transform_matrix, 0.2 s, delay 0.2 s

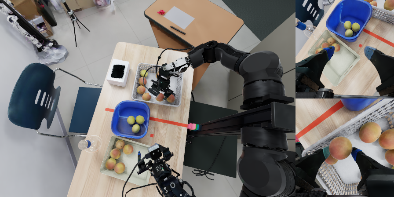R 288 -131 76, 0 39 -92, 86 -46 -19, 52. L 306 169 194, 52 -50 -69, -80 -57 -19, 77. Camera 314 132 850, 6 -29 -95, -98 -20 0
right matrix: 0.502 0.865 0.001 0.288 0.797 -0.463 0.389 -0.131 0.337 -0.195 -0.921 0.076; gripper: 0.052
left matrix: 0.295 -0.800 0.522 0.306 -0.649 -0.569 -0.505 0.169 0.701 -0.190 -0.687 0.194; gripper: 0.077

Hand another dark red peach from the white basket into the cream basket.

right matrix: 0.711 0.697 0.096 0.293 0.509 -0.604 0.613 -0.096 0.485 -0.387 -0.784 0.159; gripper: 0.018
left matrix: 0.136 -0.882 0.451 0.292 -0.520 -0.451 -0.726 0.103 0.843 -0.136 -0.520 0.204; gripper: 0.078
